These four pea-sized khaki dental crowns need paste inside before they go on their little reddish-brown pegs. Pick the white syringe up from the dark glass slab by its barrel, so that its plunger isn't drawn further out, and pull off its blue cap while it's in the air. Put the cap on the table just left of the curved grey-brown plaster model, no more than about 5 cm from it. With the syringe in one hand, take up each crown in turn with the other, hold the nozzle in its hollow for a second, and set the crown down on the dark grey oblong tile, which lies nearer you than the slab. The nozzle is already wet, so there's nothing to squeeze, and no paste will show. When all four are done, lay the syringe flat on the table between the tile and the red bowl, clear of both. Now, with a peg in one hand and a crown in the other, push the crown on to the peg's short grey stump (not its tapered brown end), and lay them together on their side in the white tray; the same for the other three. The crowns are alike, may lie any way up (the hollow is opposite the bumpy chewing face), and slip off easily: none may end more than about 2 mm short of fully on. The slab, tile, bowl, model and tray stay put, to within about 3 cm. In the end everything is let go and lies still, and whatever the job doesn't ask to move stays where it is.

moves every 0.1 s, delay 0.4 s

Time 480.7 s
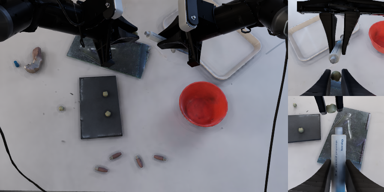C566 R520645348422563504502496600016 L507635347579557520514515402014

L504495501
L503496501
L502497501
L501498500
hold
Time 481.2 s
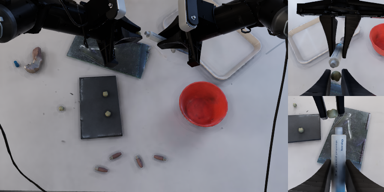C566 R520645348422563504502496600016 L509635347580556521515515402014

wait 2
L502501500
L504502500
L505503500500501500490
L505503501
L503502502
L501501501
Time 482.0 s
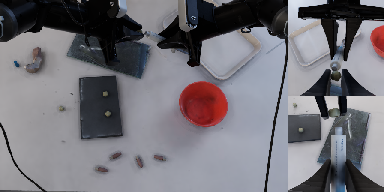C566 R520645348422563504502496600016 L509634347581556521514516402014

hold
hold
L501502502
L503503502500501500490
L503503502
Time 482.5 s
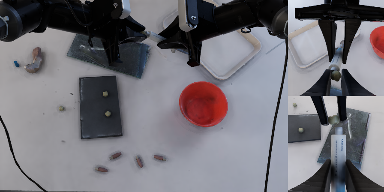C566 R520645348422563504502496600016 L511635347581555520513515402014

L503502502
L502501501
L502501501
L502501501
L501501502
L501500502
L501500502
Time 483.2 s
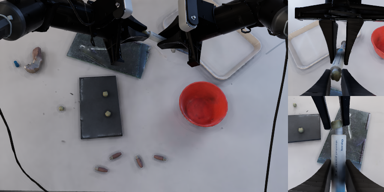C566 R520645348422563504502496600016 L512636348581555519513515402014

hold
L501501501
hold
hold
hold
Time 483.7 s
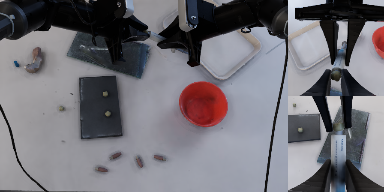C566 R520645348422563504502496600016 L513637349581555519513516402014

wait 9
L500500500501501500490
hold
L492494498
L483488496
L482493489498502503490
L483500483496503506490
L488515473491504511490
L491526465488506515490
